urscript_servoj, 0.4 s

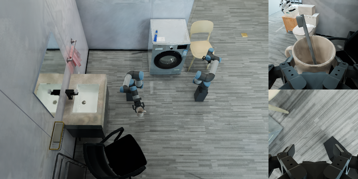R joints -205 -116 115 -88 -90 18, 331 -607 600, -2 1 -100, -68 -73 1, 85. L joints -7 -76 50 -123 -68 -13, -730 464 1010, -83 -28 -49, -32 95 0, 79. Camera -1782 527 3286, 51 0 -86, 1 -100 0
servoj([-3.5778, -2.0194, 2.0157, -1.5443, -1.5697, 0.3086]) # right
rq_move(0) # right
servoj([-0.1298, -1.3197, 0.8749, -2.1427, -1.1818, -0.2337]) # left
rq_move(19) # left

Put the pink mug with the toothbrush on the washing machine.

servoj([0.1211, -1.3963, 0.9450, -2.1434, -1.2283, -0.2070]) # left
rq_move(139) # left
